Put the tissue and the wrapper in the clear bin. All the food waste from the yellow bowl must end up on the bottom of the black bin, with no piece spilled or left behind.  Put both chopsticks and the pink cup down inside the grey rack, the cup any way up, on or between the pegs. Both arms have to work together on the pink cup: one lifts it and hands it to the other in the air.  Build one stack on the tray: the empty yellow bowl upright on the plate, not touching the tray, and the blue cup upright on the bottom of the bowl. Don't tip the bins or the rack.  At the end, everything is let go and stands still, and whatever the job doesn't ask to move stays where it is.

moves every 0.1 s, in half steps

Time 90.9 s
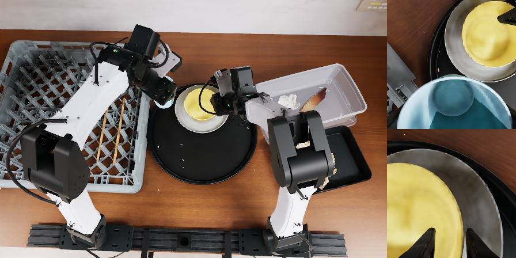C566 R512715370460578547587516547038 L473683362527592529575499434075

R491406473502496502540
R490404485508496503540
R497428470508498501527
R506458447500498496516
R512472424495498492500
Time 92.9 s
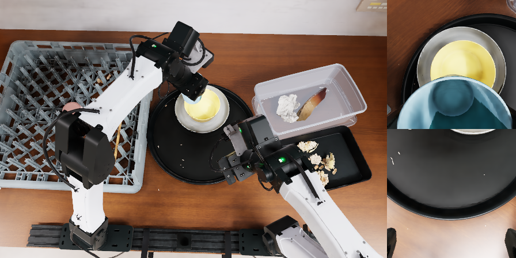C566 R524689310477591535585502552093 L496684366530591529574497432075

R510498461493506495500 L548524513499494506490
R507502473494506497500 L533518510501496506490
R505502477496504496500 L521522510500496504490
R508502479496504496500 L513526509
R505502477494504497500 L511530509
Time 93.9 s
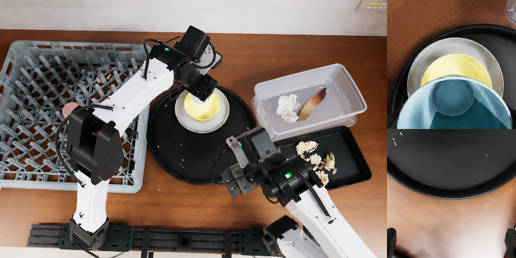C566 R526688302481592533586499552093 L501688368530591530575497434075

R501504490 L506538495497500508490
R501502494 L506532495497500508490
R501502494 L506530495497500508490
R501502494 L506528497497500506490
R501502494 L506528497497500506490
R501502494 L506528497497500506490
R501502494 L506528497497500506490
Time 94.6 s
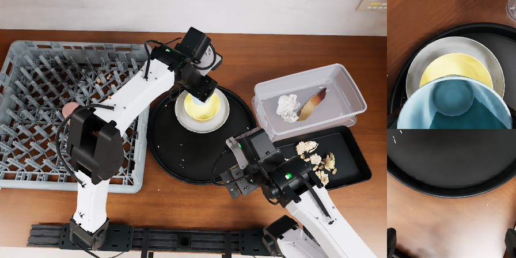C566 R526688302481593533586499552093 L501689367530591530575497434075

R499502494 L504528498497500508490
L504524498499500506490
L504518498
L504516498
L504516498
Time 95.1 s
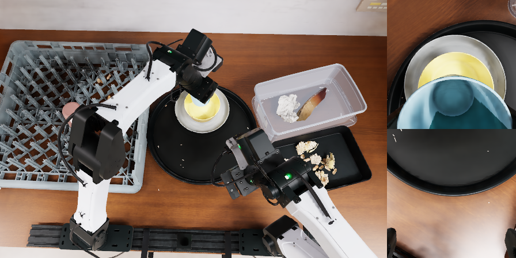C566 R526688301481593532586500551093 L501691367529591529575498434075

L504514498
L504514498
L504514498
L504514498
L504514498
L502514498
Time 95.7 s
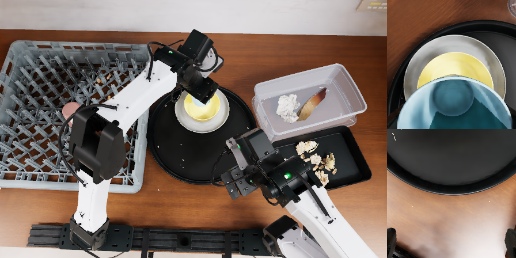C566 R526688301482593531586500551093 L502691367528591529575499433075

L500512500
L500510500
L500506500
L500504500
L500504500
L500504500
L500504500
L500512500
L502520500
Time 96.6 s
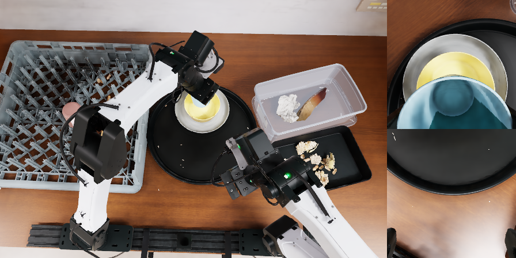C566 R526688301482593531586500551093 L502693367528591530575499433075

L502538498
L503552494
L501560492
L499560492
L498558496
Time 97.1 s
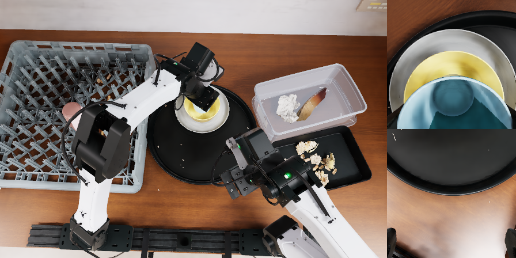C566 R526688301482593531586500551093 L503703367528591530575499433075

L498554496
L498536496
L498518496
L498506498498500500520
L498506498498500502520
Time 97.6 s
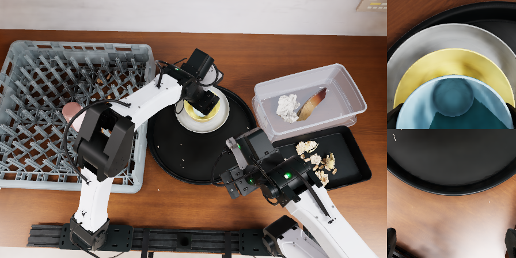C566 R526688301482593531586500551093 L503708367528591530575499434087

L498508496498500502513
L498506498
L498506498
L498506498
L498506498
L498504498
L498496498
L498488498
L500466498
L502442502
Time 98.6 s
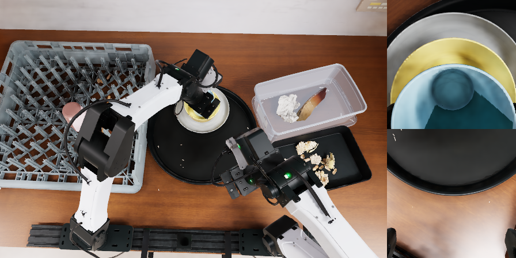C566 R526688301482593531586500551093 L501708365525593526575499434094

L490408499506500495500
L477388493507500493500
L462392482509500493500
L462390486515500490500
L458412485511500491500
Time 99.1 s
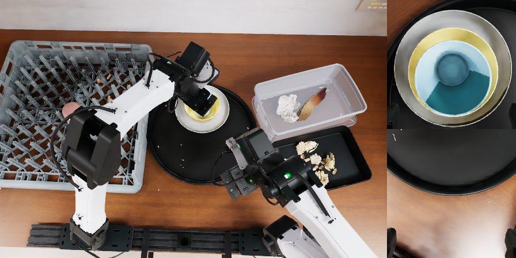C566 R526688301482593531586500551093 L497696361525593527575499434094

L458442483506500495500
L464460484
L470462485
L474456487504502496500
L477454489506502495500
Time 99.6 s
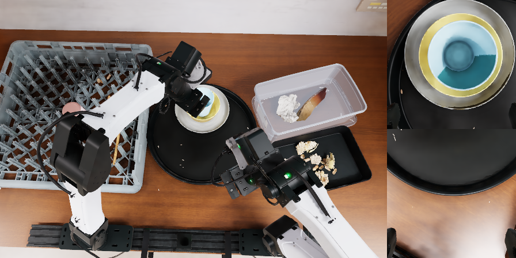C566 R526688301482593531586500551093 L492694359524593527575500434094

L477454489505502493500
L477456489505502493500
L477456489505502493500
L481458490503502494500
L487462491503504494500
